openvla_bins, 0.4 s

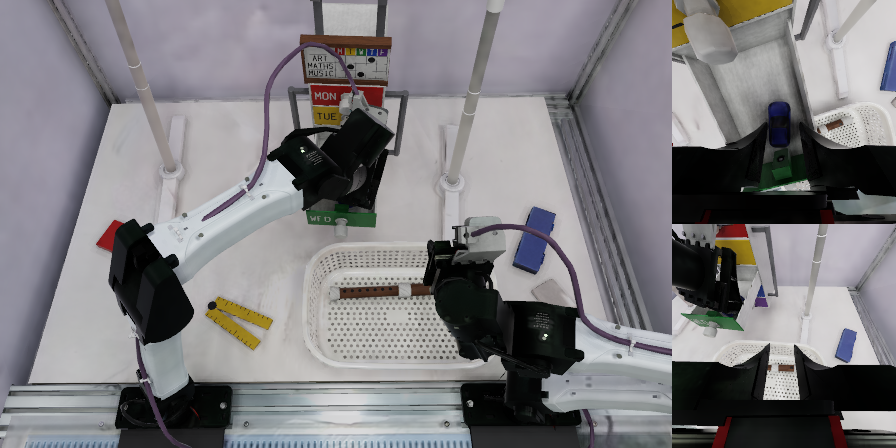R 170 33 785, -8 -77 63, 100 -5 6, 36. L 31 -64 885, 23 -17 96, 94 30 -17, 48. Camera 944, -2 -51 -86

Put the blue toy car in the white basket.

128 128 128 128 128 128 104 128 129 130 127 128 130 138
